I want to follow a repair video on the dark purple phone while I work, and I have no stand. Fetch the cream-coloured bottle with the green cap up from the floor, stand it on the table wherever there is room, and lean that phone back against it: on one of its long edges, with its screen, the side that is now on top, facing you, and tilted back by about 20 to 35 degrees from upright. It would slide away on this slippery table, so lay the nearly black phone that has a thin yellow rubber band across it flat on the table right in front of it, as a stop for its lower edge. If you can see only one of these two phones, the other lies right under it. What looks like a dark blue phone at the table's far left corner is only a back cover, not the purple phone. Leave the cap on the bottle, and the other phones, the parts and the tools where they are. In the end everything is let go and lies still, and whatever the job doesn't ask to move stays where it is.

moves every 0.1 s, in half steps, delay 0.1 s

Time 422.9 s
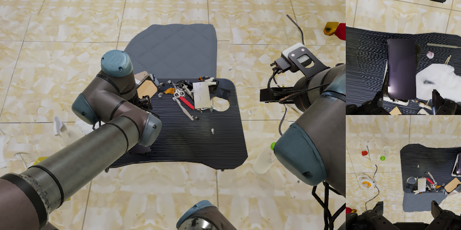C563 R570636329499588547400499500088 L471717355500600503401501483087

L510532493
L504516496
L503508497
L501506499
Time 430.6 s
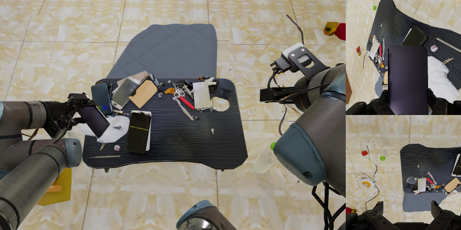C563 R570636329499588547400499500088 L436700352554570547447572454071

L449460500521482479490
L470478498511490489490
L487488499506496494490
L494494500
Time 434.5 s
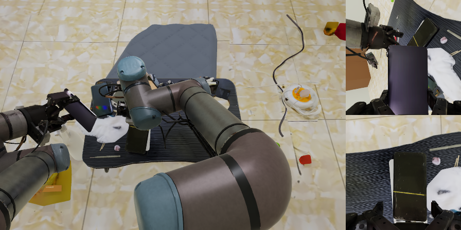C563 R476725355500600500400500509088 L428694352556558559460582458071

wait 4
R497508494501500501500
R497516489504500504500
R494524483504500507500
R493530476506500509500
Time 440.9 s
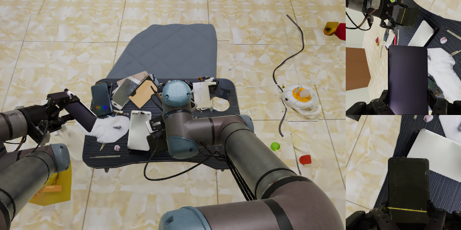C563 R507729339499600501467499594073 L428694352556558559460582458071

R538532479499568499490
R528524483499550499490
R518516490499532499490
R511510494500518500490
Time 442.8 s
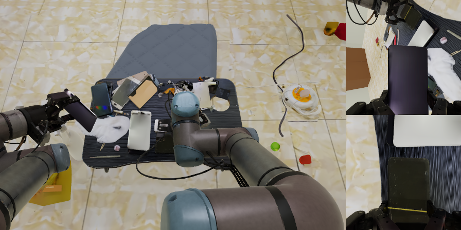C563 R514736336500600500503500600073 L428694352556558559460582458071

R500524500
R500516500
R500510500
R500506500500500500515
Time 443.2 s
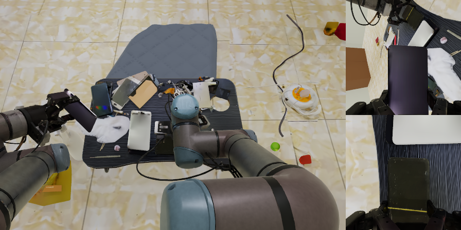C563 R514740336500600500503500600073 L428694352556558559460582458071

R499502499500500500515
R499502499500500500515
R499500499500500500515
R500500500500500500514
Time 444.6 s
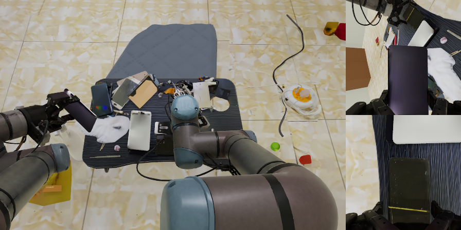C563 R514741336500600500503500600088 L428694352556558559460582458071

R551428506
R586408507
R613396509
R613404509
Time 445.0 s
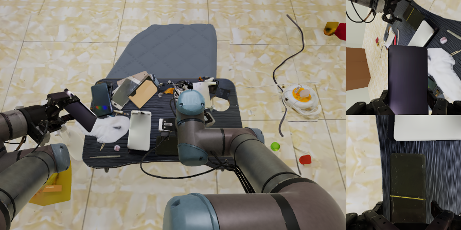C563 R519733336500600500503500600088 L428694352556558559460582458071

R603414507
R575440504
R548462503
R527478502
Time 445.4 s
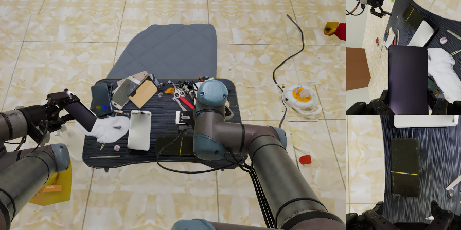C563 R531723337500600500503500600088 L428694352556558559460582458071

R514488503
R507492501
R503496503
R503496503
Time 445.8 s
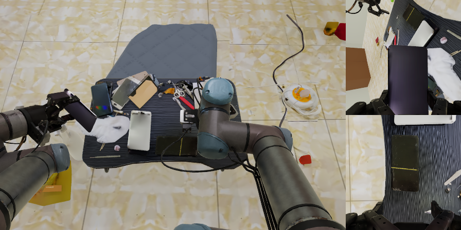C563 R533721337500600500503500600088 L428694352556558559460582458071

hold
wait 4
R517506509
R566518527499500499500
R643536550497500497500
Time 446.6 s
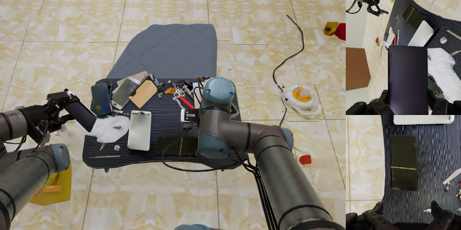C563 R534721337500600500503500600088 L428694352556558559460582458071

R727558564496500496500
R702552553496500496500
R757568543493500496500
R695552526494500497500
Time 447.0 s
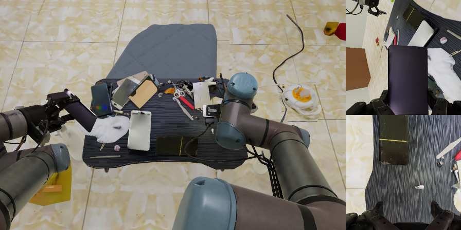C563 R554726344501600499503501600088 L428694352556558559460582458071

R740566509494500497500
R764574488493500499500
R718562484493500499500
R715564470493500499500
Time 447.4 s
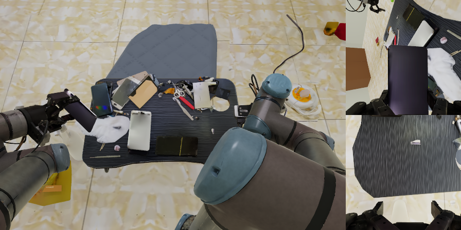C563 R582733347502600497503503600088 L428694352556558559460582458071

R670552467
R619538472
R576524480
R541514487
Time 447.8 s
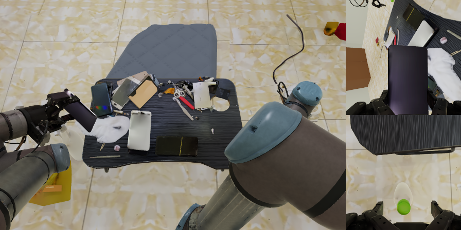C563 R604739344503600494503505600088 L428694352556558559460582458071

R521508493
R510504496
R504504499
hold
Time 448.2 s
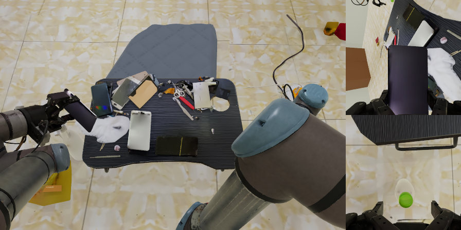C563 R607741342503600494503506600088 L428694352556558559460582458071

hold
hold
hold
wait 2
R499508499500500500484
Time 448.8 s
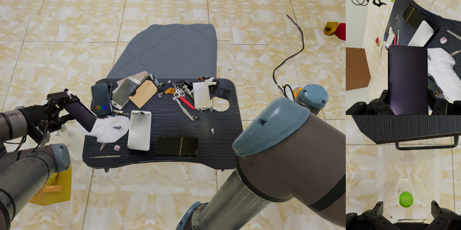C563 R608741342503600494503506600088 L428694352556558559460582458071

R499516499500500500484
R500516497500500500484
R499522496
R499524496500500500479
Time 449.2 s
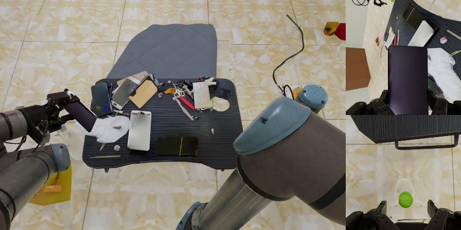C563 R608742343503600494503506600075 L428694352556558559460582458071

R499522496500500500484
R500524494500500500484
R500522494499500501484
R500522494499500501495
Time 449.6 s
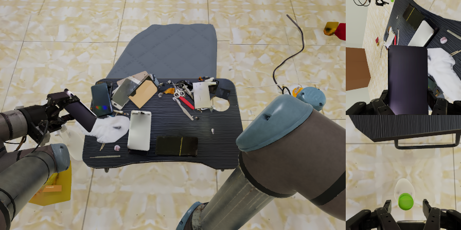C563 R608744342503600494503506600061 L428694352556558559460582458071

R500518494
R499516496
R499516496
R500516497
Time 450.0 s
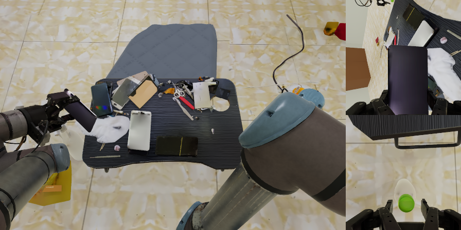C563 R608747342503600494503506600056 L428694352556558559460582458071

R500516497
R500514497
R500514497
R499512496
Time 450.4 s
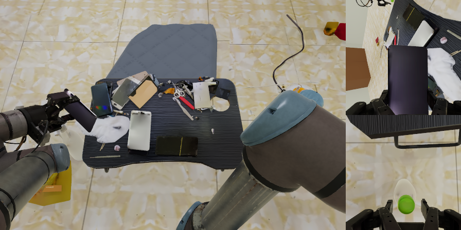C563 R608748342503600494503506600056 L428694352556558559460582458071

R499512496
R499510496
R500510497
R500510497
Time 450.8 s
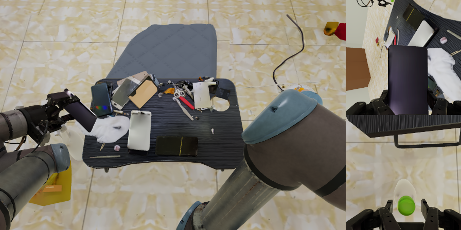C563 R608749342503600494503506600056 L428694352556558559460582458071

R500510497
R500510497
R499510496
R499510496
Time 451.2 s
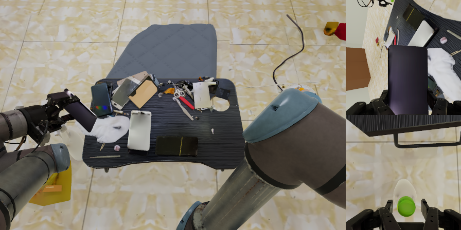C563 R608751342503600494503506600056 L428694352556558559460582458071

R499510496
R500510497
R500508497
R500506497
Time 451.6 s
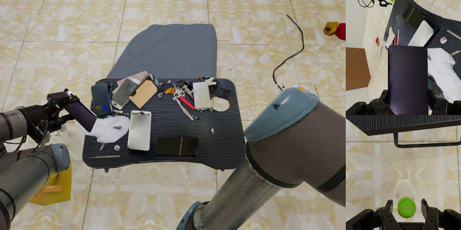C563 R608752342503600494503506600056 L428694352556558559460582458071

R500504497
R500502497
R500502497500500500460
R500500497500500500460
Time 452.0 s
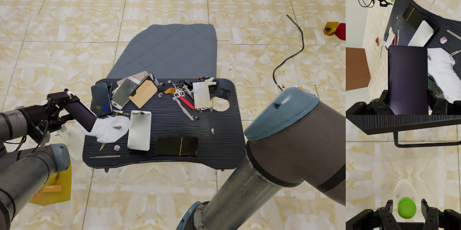C563 R608752342503600494503506600056 L428694352556558559460582458071

R499500499500500500460
hold
R500500500500500500460
R500500500500500500466
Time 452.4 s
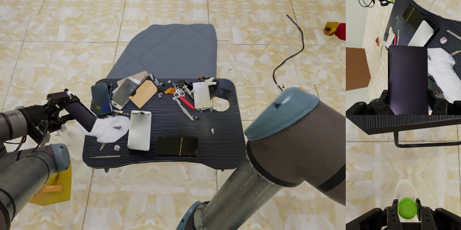C563 R608752341503600494503506600035 L428694352556558559460582458071

R500500500500500500466
R500500500500500500466
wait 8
R500490500
R499482501
R499452501
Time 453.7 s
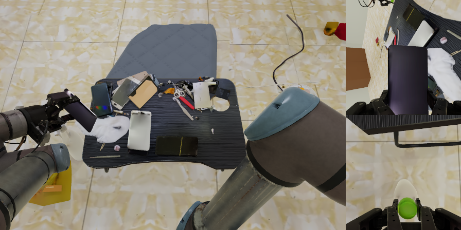C563 R608752341503600494503506600035 L428694352556558559460582458071

R500426506
R501390507503500500490
R501362507
R500340506504500501490
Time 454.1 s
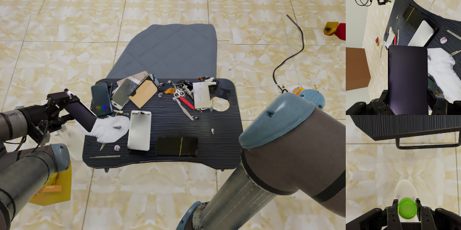C563 R608747341502600493503507600035 L428694352556558559460582458071

R500326506507500501490
R500318503507500501490
R500358503
R500356503
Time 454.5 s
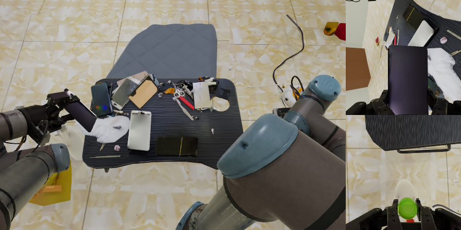C563 R608728342502600495503505600035 L428694352556558559460582458071

R500354503504498501490
R500338503
R500326503506500503490
R499318501506500503490
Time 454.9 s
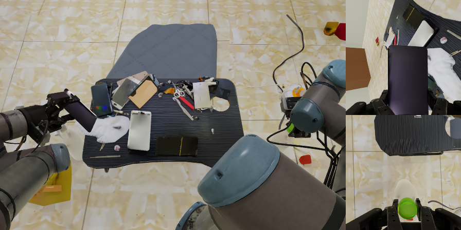C563 R608708342501600497502503600035 L428694352556558559460582458071

R500358500
R486362503
R473366507
R448370513
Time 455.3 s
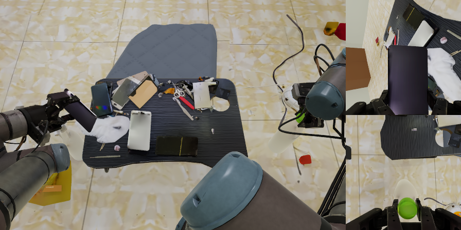C563 R607691342500600499503501600035 L428694352556558559460582458071

R424374517
R422396518
R428418515
R448446513
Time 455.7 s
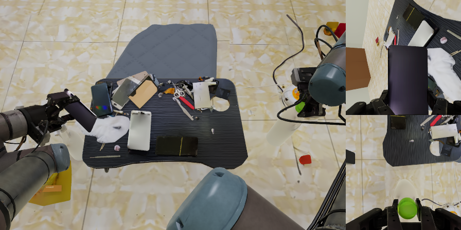C563 R600675344500600499503501600035 L428694352556558559460582458071

R466466508
R482480504
R490488504
R494492503
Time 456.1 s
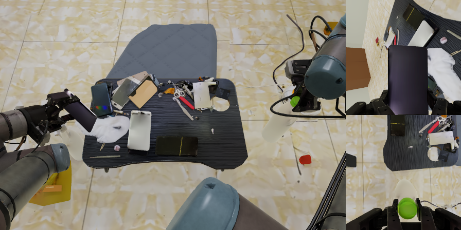C563 R595671345500600499503501600035 L428694352556558559460582458071

R497494503
hold
hold
hold
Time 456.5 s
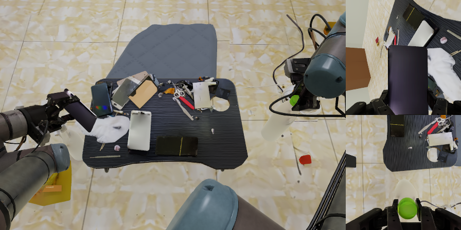C563 R594669345500600499503501600035 L428694352556558559460582458071

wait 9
R489504506
R459508524
R412514551
R353522576
R295530594
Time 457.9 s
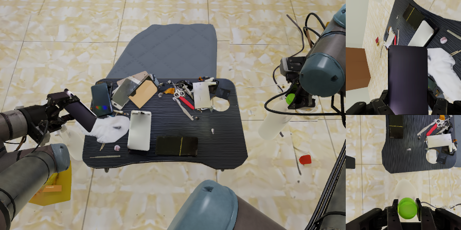C563 R590671348500600499503501600035 L428694352556558559460582458071

R242536601
R286528577
R258532566
R238534549
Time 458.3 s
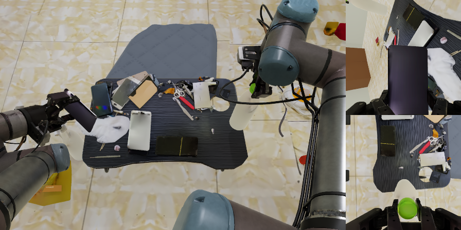C563 R565674359500600499503501600035 L428694352556558559460582458071

R288528533
R269530520
R272530506
R282528496
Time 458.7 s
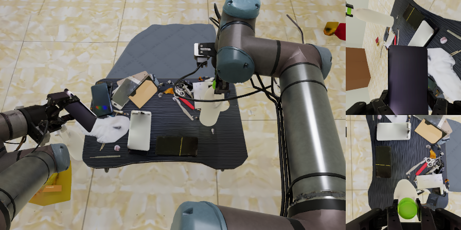C563 R537678363500600499503501600035 L428694352556558559460582458071

R318524492
R373516491
R424508494
R458504497
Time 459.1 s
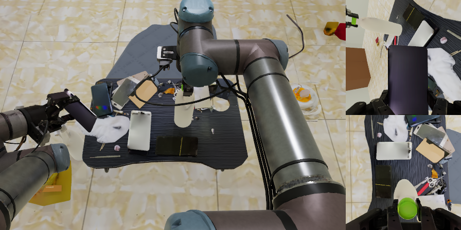C563 R515682363500600499503501600035 L428694352556558559460582458071

R479500499
R489498500
R493498501
R496498501
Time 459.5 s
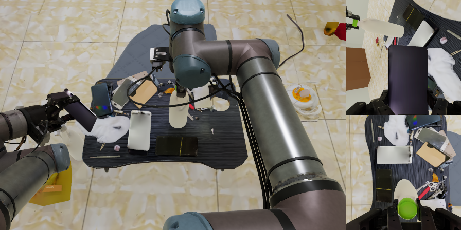C563 R511682362500600499503501600035 L428694352556558559460582458071

hold
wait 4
R504508501
R506516506
R507526507
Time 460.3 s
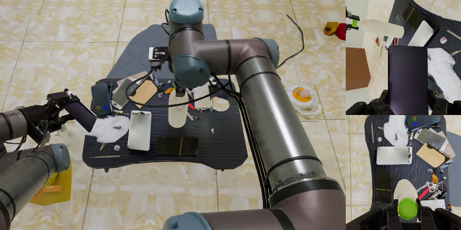C563 R511682363500600499502501600035 L428694352556558559460582458071

R508532509
R508532506
R506528503
R504520501
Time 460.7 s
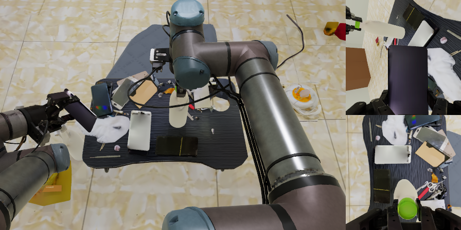C563 R512685364500600500502500600035 L428694352556558559460582458071

R503514500
R501508499500500500524
R501506499500500500524
R501504499500500500524
